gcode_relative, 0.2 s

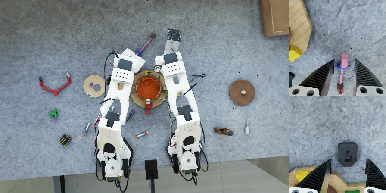R 246 -86 24, 0 -2 -100, -22 -97 2, 39. L 291 26 29, 28 -11 -96, 68 72 12, 23. Camera 156 -9 696, 1 1 -100, -10 -100 -1

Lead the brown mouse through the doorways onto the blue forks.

T1 G91 G1 X0.0 Y0.0 Z0.0 A0.0 B0.0 C0.0 S40.0
T2 G91 G1 X0.7 Y7.3 Z-0.7 A0.1 B-0.3 C-0.2 S19.7
